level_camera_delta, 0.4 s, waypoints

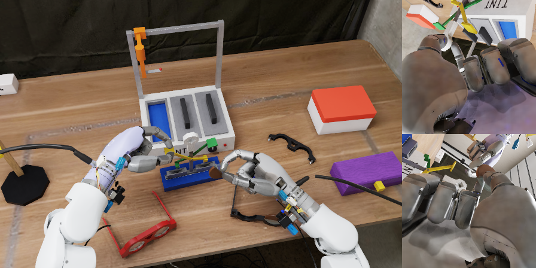R 49 687 424, -98 -8 -18, 19 -16 -97, 3, tips -55 -155 224, -54 -165 226, -30 -142 132, -9 -144 128, 10 -152 121. L -67 692 484, 75 63 21, -28 2 96, 10, tips -50 163 211, -51 183 214, -25 158 120, -4 160 116, 15 165 107. Camera 885, 0 79 61, 100 0 0

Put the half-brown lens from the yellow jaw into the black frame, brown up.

R474489470492499514497t500500500 L525496432507489438508t498497501i500500500
